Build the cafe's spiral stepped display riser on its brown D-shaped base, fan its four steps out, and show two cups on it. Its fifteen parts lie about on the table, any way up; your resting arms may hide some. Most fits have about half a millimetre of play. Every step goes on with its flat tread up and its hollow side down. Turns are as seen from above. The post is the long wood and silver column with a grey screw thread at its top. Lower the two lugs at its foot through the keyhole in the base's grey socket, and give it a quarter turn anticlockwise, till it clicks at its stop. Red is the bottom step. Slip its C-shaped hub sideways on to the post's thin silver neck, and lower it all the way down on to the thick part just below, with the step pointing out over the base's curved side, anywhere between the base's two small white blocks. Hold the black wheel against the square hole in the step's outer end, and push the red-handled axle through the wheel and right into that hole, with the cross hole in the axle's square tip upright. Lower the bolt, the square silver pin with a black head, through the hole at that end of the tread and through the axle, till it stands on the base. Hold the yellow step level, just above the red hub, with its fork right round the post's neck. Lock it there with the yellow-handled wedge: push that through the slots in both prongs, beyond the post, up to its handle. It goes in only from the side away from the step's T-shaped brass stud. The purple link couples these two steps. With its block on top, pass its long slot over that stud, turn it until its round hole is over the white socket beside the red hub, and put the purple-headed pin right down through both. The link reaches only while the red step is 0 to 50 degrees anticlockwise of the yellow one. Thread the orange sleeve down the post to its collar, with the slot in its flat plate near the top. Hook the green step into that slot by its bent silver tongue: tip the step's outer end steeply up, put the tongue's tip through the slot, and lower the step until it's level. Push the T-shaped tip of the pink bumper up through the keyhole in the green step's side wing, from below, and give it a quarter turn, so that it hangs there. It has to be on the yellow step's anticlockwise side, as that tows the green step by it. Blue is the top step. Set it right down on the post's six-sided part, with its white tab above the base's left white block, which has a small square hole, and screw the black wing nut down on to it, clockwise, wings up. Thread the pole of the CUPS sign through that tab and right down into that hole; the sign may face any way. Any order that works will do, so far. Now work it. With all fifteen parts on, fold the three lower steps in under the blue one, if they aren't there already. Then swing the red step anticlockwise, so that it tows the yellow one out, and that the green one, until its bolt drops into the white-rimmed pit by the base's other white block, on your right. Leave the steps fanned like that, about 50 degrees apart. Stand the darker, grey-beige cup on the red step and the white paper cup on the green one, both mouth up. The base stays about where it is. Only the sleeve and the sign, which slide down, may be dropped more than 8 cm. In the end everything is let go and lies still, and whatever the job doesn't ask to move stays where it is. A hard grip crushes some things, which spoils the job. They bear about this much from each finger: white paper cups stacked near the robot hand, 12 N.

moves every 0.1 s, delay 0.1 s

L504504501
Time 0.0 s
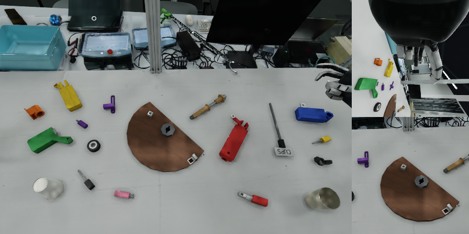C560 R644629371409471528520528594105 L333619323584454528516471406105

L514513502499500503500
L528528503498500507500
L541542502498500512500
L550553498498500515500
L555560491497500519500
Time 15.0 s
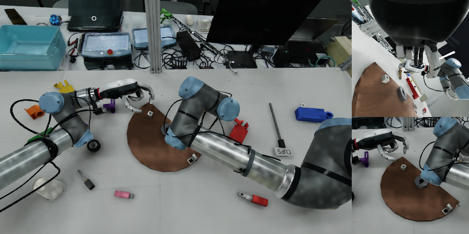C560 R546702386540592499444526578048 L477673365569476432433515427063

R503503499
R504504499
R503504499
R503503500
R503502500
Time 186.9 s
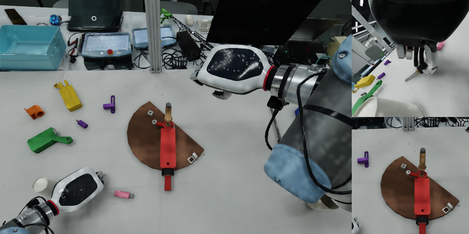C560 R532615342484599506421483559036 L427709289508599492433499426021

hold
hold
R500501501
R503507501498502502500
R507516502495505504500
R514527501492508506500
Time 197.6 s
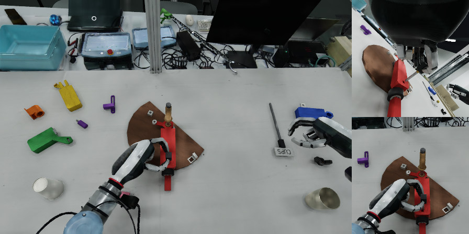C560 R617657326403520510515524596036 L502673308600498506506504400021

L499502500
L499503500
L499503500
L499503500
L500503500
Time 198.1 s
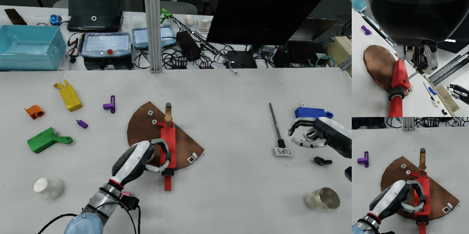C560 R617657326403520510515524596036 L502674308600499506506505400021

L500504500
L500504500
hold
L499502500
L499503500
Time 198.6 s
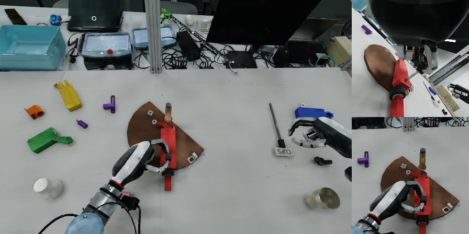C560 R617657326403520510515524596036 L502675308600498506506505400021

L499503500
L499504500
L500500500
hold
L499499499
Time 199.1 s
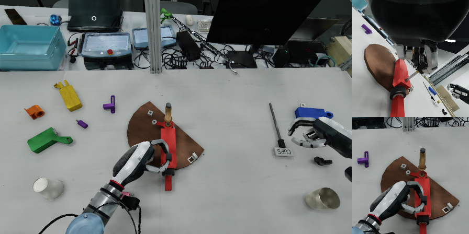C560 R617657326403520510515524596037 L502675308600498506506505400021

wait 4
L499501500
L500502501
L500503501
L500503501
L500503501
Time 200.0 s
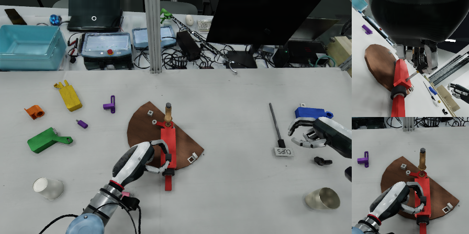C560 R617657326403520510515524596037 L502676308600499506506505400021

L500504501
L499504501
L500502501
L500502500
L500503501
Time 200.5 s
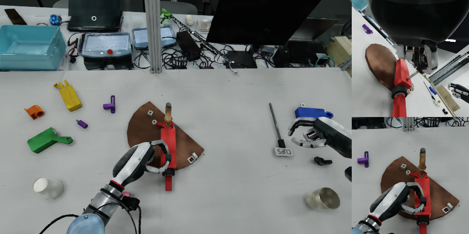C560 R617657326403520510515524596037 L502677308600499506506505400021

L500503501
L500504501
L500503501
L500504501
L500503500
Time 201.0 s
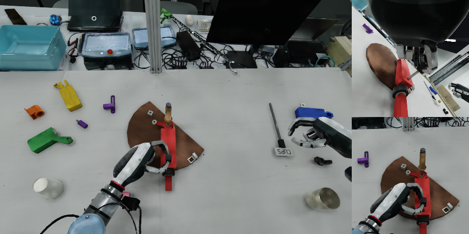C560 R617657326403520510515524596037 L502678308600499506506505400021

L500503500
L499503500
L500503501
L500504501
L500504501
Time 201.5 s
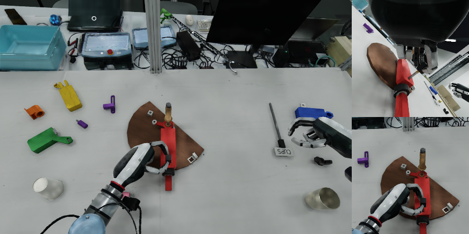C560 R617657326403520510515524596037 L502679308600499506506505400021

L500503501
L500503500
L500503500
L500503500
L500503501
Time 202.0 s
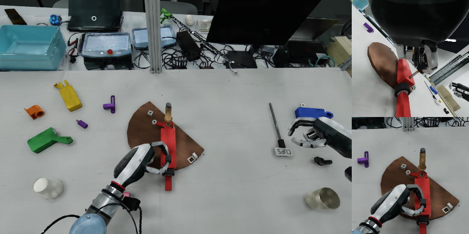C560 R617657326403520510515524596037 L502680308600499506506505400021

L500503501
L500504501
L500503500
L500503501
L500503500
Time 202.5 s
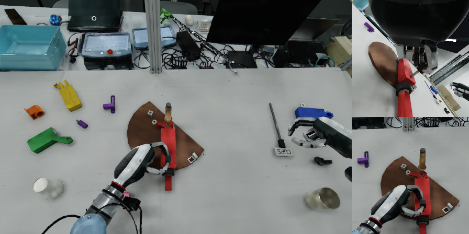C560 R617657326403520510515524596037 L502681308600499506506505400021

L500504501
L500503501
L500503501
L500502500
L500503500
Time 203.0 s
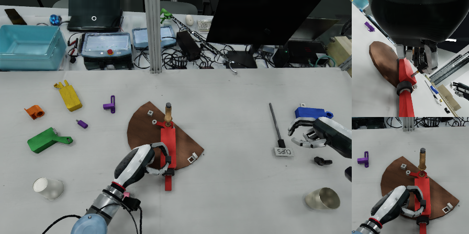C560 R617657326403520510515524596037 L502683308600499506506505400021

L500503500
L500504501
L500504501
L500504501
L501502500
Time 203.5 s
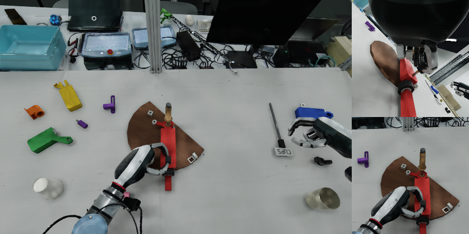C560 R617657326403520510515524596037 L502684308600499506506505400021

L501502500
L501502500
L501503501
L501503501
L501503501
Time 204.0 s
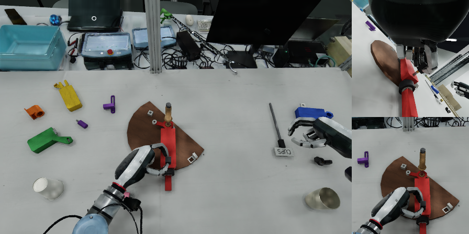C560 R617657326403520510515524596037 L502685308600499506506505400021

L500503500
L500503500
L500502500
hold
hold
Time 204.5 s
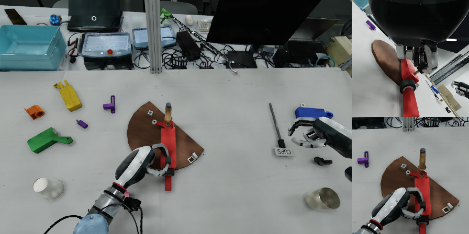C560 R617657326403520510515524596037 L502686308600499506506505400021

hold
hold
L501501500500500499514
L501500500500500499510
L500500500500500500509
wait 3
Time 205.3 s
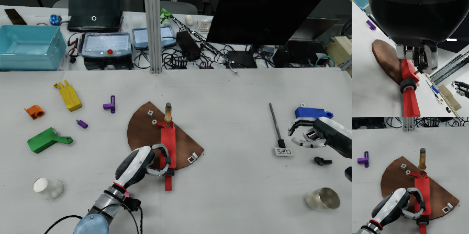C560 R617657326403520510515524596037 L502686308600499506506505400021

L499499500500500499514
L497500500500500499514
L491500500500500500509
L486500500
L483500500
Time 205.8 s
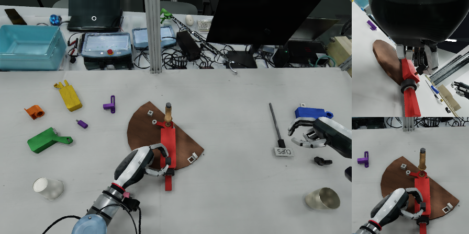C560 R617657326403520510515524596037 L500686308600498506506505400030

L482501500
L486500501
L486499501
L487499501
L486500500
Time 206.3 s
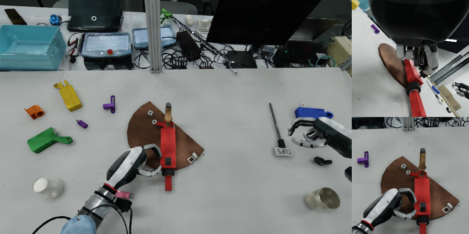C560 R617657326403520510515524596037 L494686307600498506506505400030

L487500501
L488500501
L489499501
L492500501
L493499501
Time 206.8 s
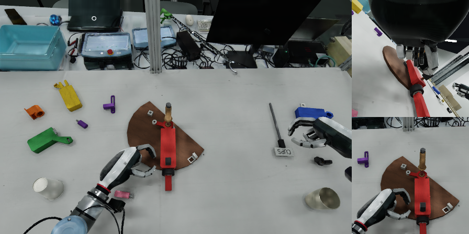C560 R617657326403520510515524596037 L489687307600498506506505400030

L493500501
L492499501
L493500501
L494499502
L494500501
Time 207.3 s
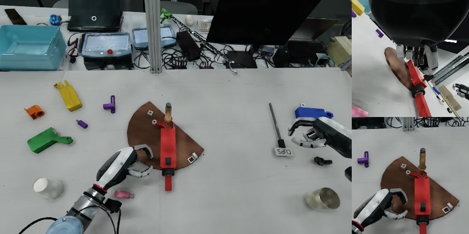C560 R617657326403520510515524596037 L486687307600498506506505400030

L495499501
L495499501
L496499501
L496500501
L496500502
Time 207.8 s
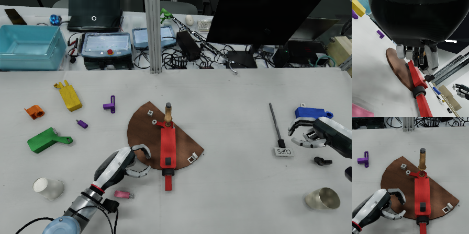C560 R617657326403520510515524596037 L484687307600498506506505400030

L496500502
L496499502
L496499501
L496499501
L496500501
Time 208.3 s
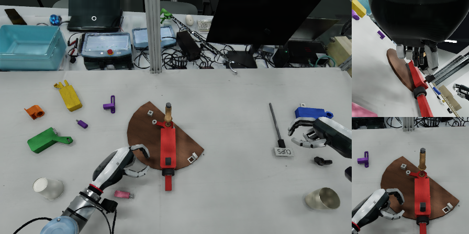C560 R617657326403520510515524596037 L483687307600498506506505400030

L497499501
L497499501
L497499501
L497500501
L498500502
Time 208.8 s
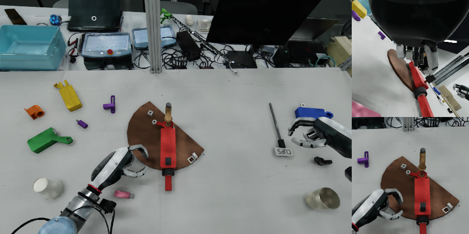C560 R617657326403520510515524596037 L482687307600498506506505400030

L499499502
L499499502
hold
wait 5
L488485498503502507514
L476470497507503514514
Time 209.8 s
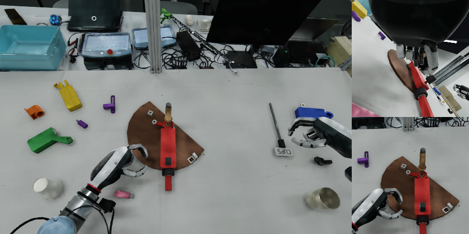C560 R617657326403520510515524596037 L481686307600499506506505400032

L466458496509504519519
L466460497509504519514
L466460497509504519519
L467460497510504520515
L467459496510504520520
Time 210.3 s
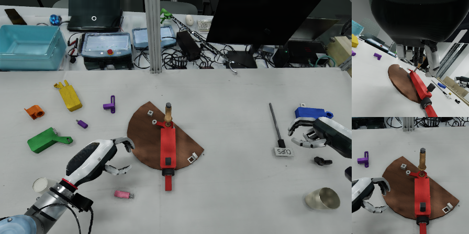C560 R617657326403520510515524596037 L467669306597526502497519402056

L467459496509504520515
L466459496509504519516
L466460497509504519512
L466459497510504519508
L467459497509504520505
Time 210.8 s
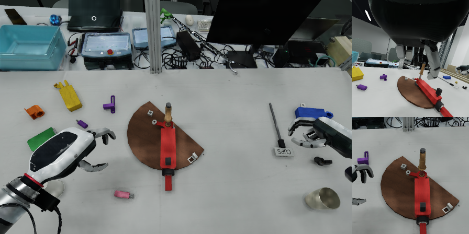C560 R617657326403520510515524596037 L452650304585553502483530406075

L467459496509504520500
L467459497509504519500
L479474498506503512500
L491489499503501505500
hold
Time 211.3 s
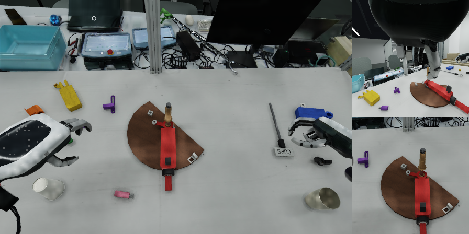C560 R617657326403520510515524596037 L439634303568573506470535412075

hold
L501504502501501502500
L502512508502501505500
L502524519505503511500
L500537531508504516500
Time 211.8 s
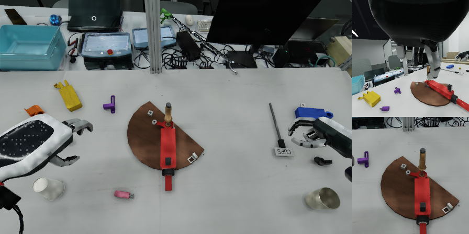C560 R617657326403520510515524596037 L440636304566575506467536412075

L496548543511505521500
L490555553512505524500
L482560563514506528500
L472561572514507530500
L461562578515508532500
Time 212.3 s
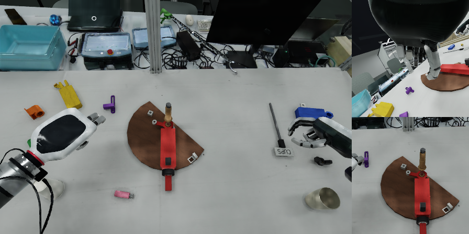C560 R617657326403520510515524596037 L436659326536592517448535422075

L451558582514508532500
L442553582514508532500
L436546580513507531500
L432539574512507529500
L432532566511507526500
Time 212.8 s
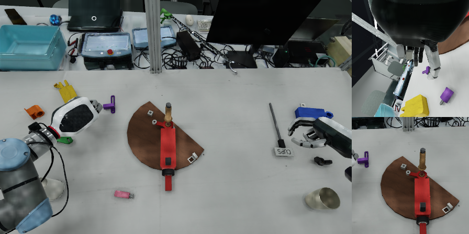C560 R617657326403520510515524596037 L412684362493593536425518436075

L435524556509506522500
L444518545507505518500
L457512533505503514500
L473507520504502509500
L488503509502501504500
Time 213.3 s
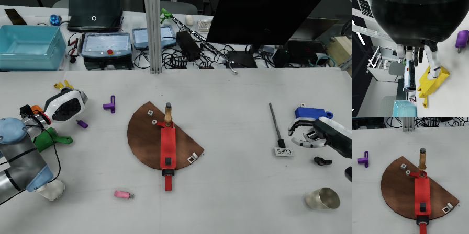C560 R617657326403520510515524596037 L387694383469582548417501444075

L497500503
hold
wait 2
L498504502
L496508504
L496510505
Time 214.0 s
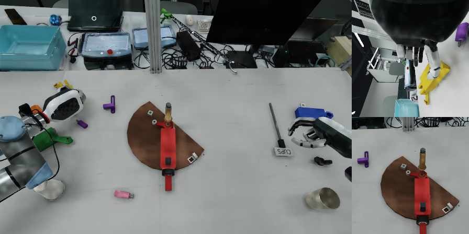C560 R617657326403520510515524596038 L385695385468581549417500445075

L497508504
L498507504
L498506503
L498506503
L498505503
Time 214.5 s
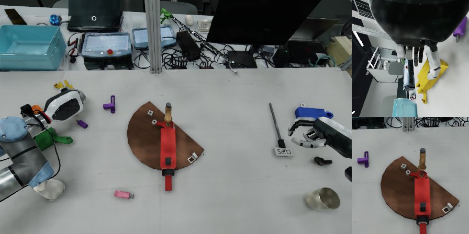C560 R617657326403520510515524596038 L383698387467581549417500445075

L498506503
L498505503
L499504502
L499503502
L499503502
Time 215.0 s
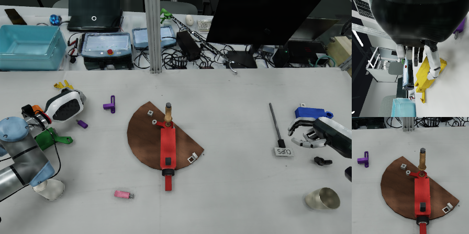C560 R617657326403520510515524596038 L382700388467581549417500445076

L499503502
L499503502
L499502501
L499502501
L500502501
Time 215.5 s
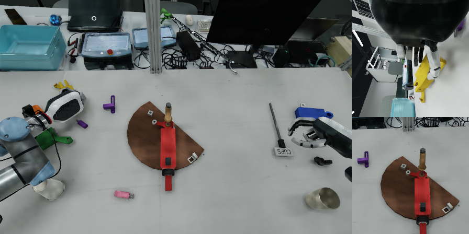C560 R617657326403520510515524596038 L382702388467581549417500445076

L499503502
L499503502
L499502501
L499502501
L500502501
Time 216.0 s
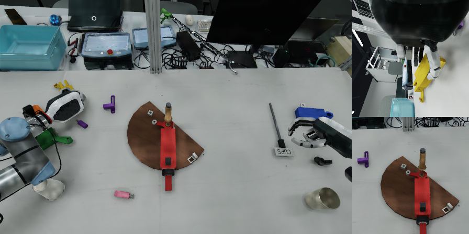C560 R617657326403520510515524596038 L382703389467581549417500445076

L499503502
L500502502
L500502501500501500460
L500500500500501500460
L500500500500501500460
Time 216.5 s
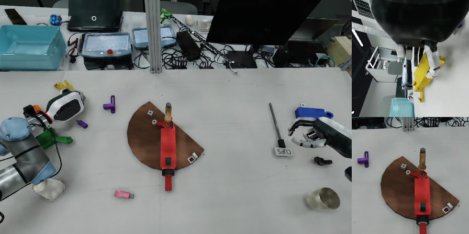C560 R617657326403520510515524596038 L382704389468581549416500445063

L499500500500500500460
L499500500500500500460
L499500500500500500460
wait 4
L500489500
L500478500
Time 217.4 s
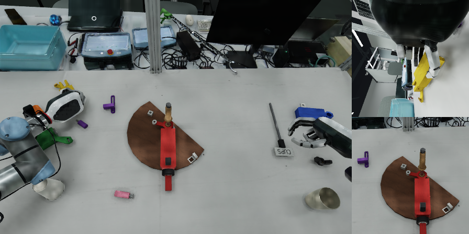C560 R617657326403520510515524596038 L381703389468581549416500445063

L500466500
L500463500
L500457500
L500454500
L500469500
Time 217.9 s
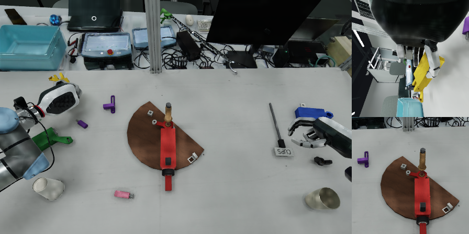C560 R617657326403520510515524596038 L381688389468581549416500445063

L500486500
hold
hold
L516501494499503500490
L555501480497511500490
L609499456495523501490
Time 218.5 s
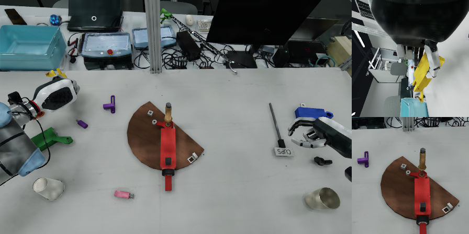C560 R617657326403520510515524596038 L384682388469582549415499447063

L655494427493535501490
L612494443496525501490
L618488425496529500490
L625481403496533499490
L611481412496530499490
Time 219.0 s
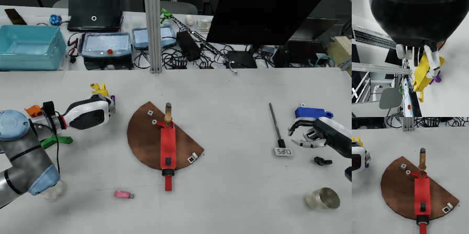C560 R617657326403520510515524596038 L436679361489585551401496486063

L594477408498529498490
L582472404499528498490
L573474414499525498490
L549478433499519498490
L529486456500512498490
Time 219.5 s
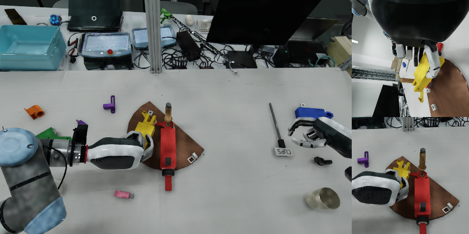C560 R617657326403520510515524596038 L476669320514587548405498530063

L525487462500510498490
L507497489
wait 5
L502505502
L503510505
L504514508
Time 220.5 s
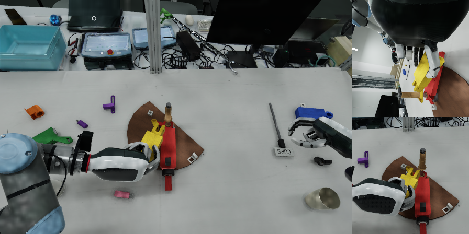C560 R617657326403520510515524596038 L483666311520587546408500539063

L504515508
L504515508
L503515508
L502511506
L502510506
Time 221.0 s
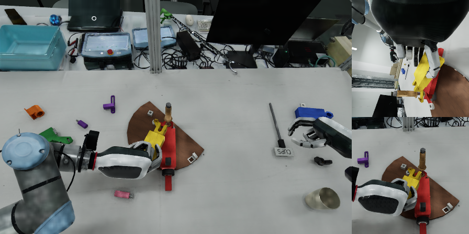C560 R617657326403520510515524596038 L485672314520587546408500539063

L503510506
L503512507
L503511506
L502510506
L502509505
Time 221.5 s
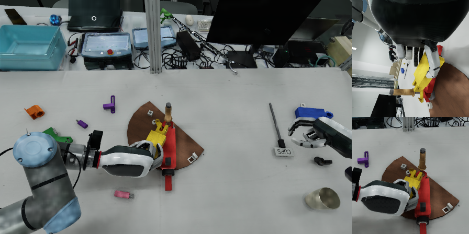C560 R617657326403520510515524596038 L486677316520587546408500539063

L502508505
L501507504
L502506504
L501505503
L501504504
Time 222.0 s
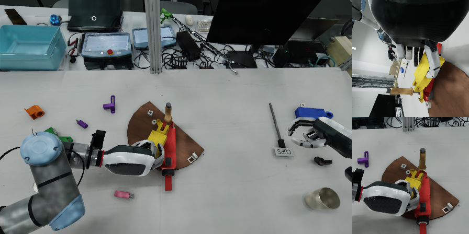C560 R617657326403520510515524596038 L487680318520587546408500539063

L501503504
L502503505
L501502506
L500502506
L500501506
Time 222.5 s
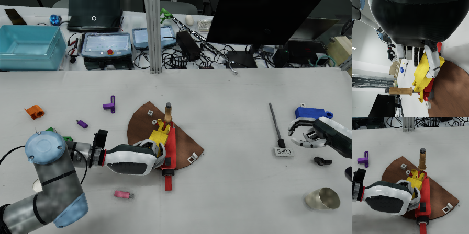C560 R617657326403520510515524596038 L488681319520587546408500539063

L500501505
L500501505
L500501504
L500501504
L500500505
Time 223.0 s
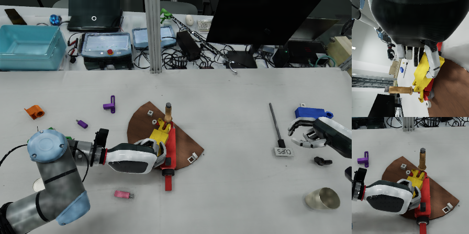C560 R617657326403520510515524596038 L488682320520587546408500539063

L499501505
L500501505
L500501504
L500501505
L499500505
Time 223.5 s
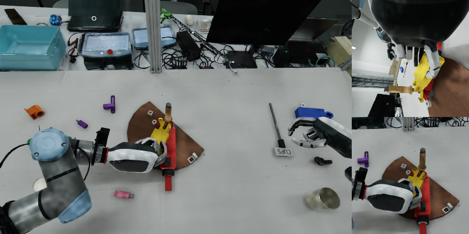C560 R617657326403520510515524596038 L489682321520587546408500539063

L499501505
L499500503
L499500503
L499499502
L499499502
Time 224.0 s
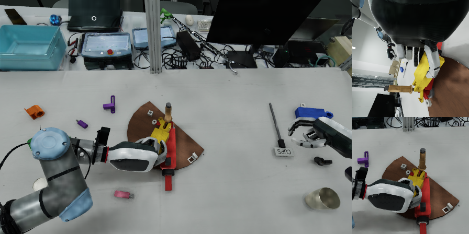C560 R617657326403520510515524596038 L489682322520587546408500539063

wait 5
L500501501
L500502501
L500503501501501500490
L500503501
L500503500
L499503500
